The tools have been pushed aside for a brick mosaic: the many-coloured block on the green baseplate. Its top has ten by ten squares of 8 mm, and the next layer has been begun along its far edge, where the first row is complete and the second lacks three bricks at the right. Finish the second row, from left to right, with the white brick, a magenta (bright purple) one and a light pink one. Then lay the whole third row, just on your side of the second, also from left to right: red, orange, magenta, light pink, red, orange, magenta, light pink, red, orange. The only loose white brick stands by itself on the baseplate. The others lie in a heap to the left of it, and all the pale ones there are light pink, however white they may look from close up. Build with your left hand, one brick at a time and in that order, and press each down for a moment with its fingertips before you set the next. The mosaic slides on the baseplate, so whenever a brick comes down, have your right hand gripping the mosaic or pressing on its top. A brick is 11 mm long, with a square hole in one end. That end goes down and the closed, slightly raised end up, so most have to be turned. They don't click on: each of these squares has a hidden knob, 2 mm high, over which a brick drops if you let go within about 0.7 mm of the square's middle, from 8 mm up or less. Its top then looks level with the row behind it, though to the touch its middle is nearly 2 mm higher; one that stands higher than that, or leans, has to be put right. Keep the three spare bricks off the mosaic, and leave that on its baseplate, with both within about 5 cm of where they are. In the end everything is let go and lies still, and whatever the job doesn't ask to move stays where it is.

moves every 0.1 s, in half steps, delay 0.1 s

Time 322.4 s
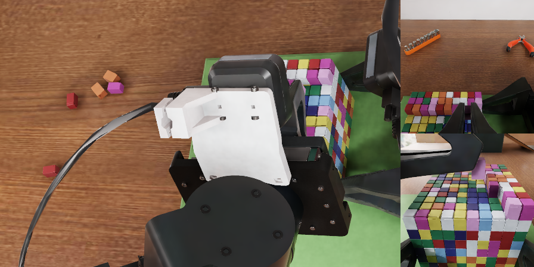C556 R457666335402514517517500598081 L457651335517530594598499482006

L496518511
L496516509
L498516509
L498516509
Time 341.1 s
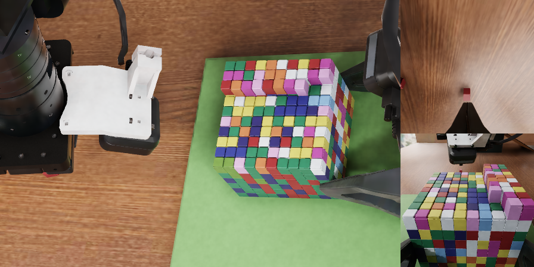C556 R457666335402514517517500598081 L399667339469595500503501400000

hold
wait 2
L498504500500500500525
L496510501500500500525
L494512499500500500515
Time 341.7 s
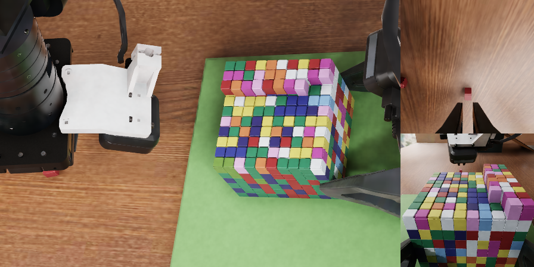C556 R457666335402514517517500598081 L399667339469595500503502400017

L495514497
L497516497
L498520498
L495522497
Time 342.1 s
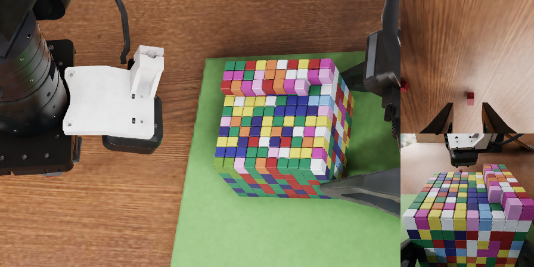C556 R457666335402514517517500598081 L399669340470595502503504400024

L495522495
L494524493493502504500
L494524493493500504500
L494526491493500504500
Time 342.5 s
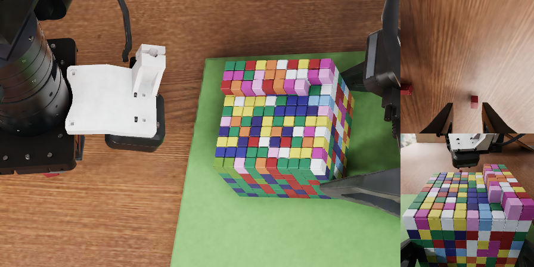C556 R457666335402514517517500598081 L399669341471595504503505400024

L494526491493500504500
L493524489493500504500
L493522489491500504500
L493522489491500504500
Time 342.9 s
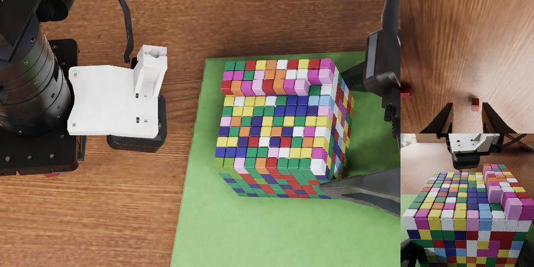C556 R457666335402514517517500598081 L400670341471596504503505400024

L494520491493500504500
L494514493495500503500
L495508497
L497506497
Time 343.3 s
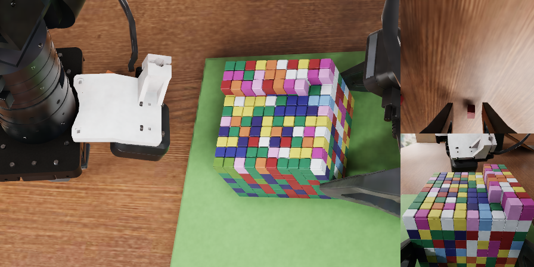C556 R457666335402514517517500598081 L399672340469595501503502400024

L498504498
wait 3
L500500500
L500500498
L498500498498500498500
L497500497
hold
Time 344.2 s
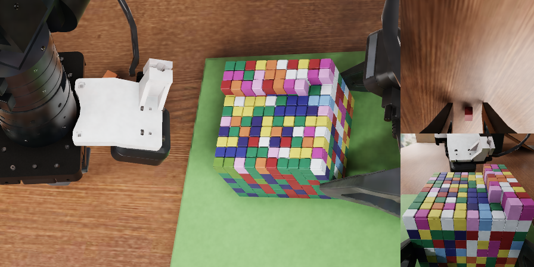C556 R457666335402514517517500598081 L399672339469595500502501400024

hold
hold
hold
L500500500500500500482
L500500500500500500481
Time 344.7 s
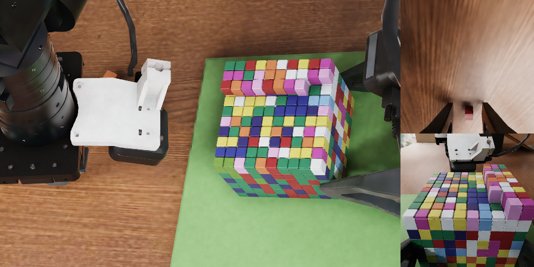C556 R457666335402514517517500598081 L398672339469595500502501400019

L500500500500500500493
hold
hold
hold
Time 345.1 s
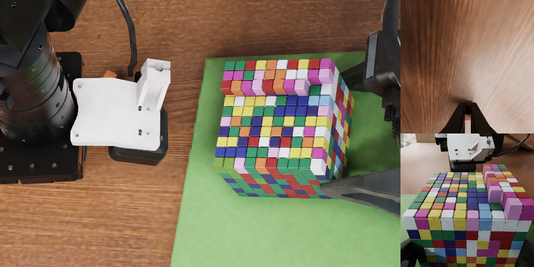C556 R457666335402514517517500598081 L398672339469595500502501400006

L504468507507500496508
L507434515515500495500
L511418514517498492500
L515414519518496488500
L525430519514486479500
L536442514509476467500
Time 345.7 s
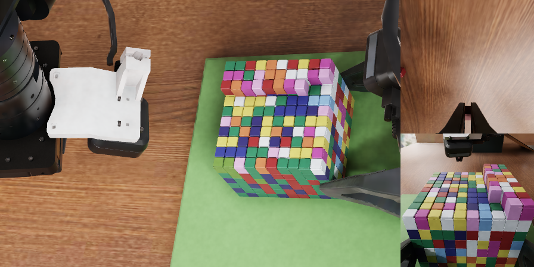C556 R457666335402514517517500598081 L398664338470595502503503400006

L543448511510466461500
L550452511511462457500
L552452513512462454500
L554452511512460454500
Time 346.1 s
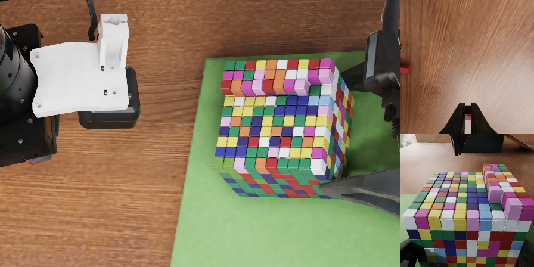C556 R457666335402514517517500598081 L402660337485599498517501401006

L556448510514460454500
L557446508516460453500
L559452505519460455500
L558458495519460455500
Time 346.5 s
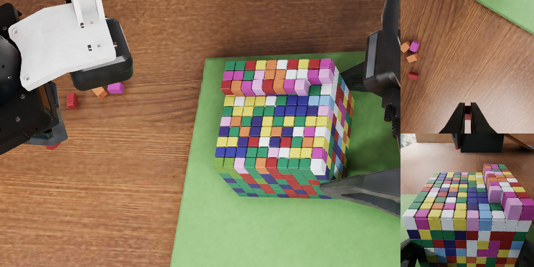C556 R457666335402514517517500598081 L408655338505600504534502406006

L558462493517460457500
L559464491517460457500
L562466492517460457500
L561468488518462459500
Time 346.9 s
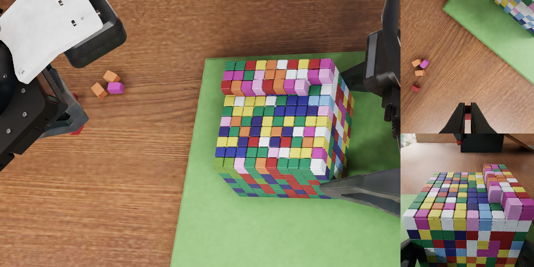C556 R457666335402514517517500598081 L415652338522596519552505415006

L562472486518462459500
L561474486518462461500
L558476485518460463500
L554478486519460465500
